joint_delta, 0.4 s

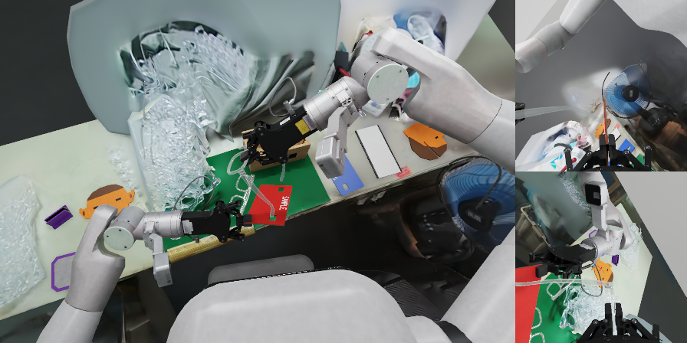R joints 101 52 -96 -101 45 -30 54, 337 6 368, -22 86 -47, 49 51 71, 4. L joints 3 45 16 -116 -22 -37 -59, 245 22 257, -11 -99 5, -69 4 -72, 3. Camera 119 20 844, 37 -5 -93, -15 -99 0

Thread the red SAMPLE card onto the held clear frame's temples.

R470509484484457487465496 L500500500500500500500497
